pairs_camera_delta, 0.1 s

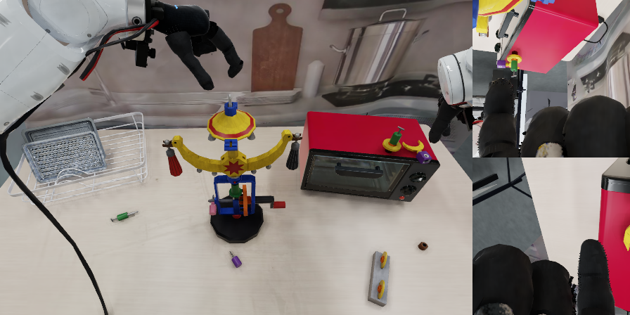R 475 -48 592, -12 75 65, -83 29 -48, 43, tips -16 -128 196, -9 -187 194, -4 -127 90, 6 -125 86, 10 -127 69. L -31 -143 467, 37 85 38, 73 -52 44, 35, tips -31 135 191, -24 176 184, -11 134 94, -1 132 80, 10 126 67. Camera 697, -3 -69 -72

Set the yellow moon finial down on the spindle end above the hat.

R: position x=+0 y=+3 z=+17 rotation rx=+0.4 ry=+7.7 rz=+4.5 grip=-1 thumb thumb_x=+0 thumb_y=+0 thumb_z=+0 middle middle_x=+0 middle_y=+0 middle_z=+0 ring ring_x=+0 ring_y=+0 ring_z=+0 | L: position x=+0 y=+0 z=+0 grip=+3 thumb thumb_x=+0 thumb_y=+0 thumb_z=+0 index index_x=+0 index_y=+0 index_z=+0 ring ring_x=+0 ring_y=+0 ring_z=+0
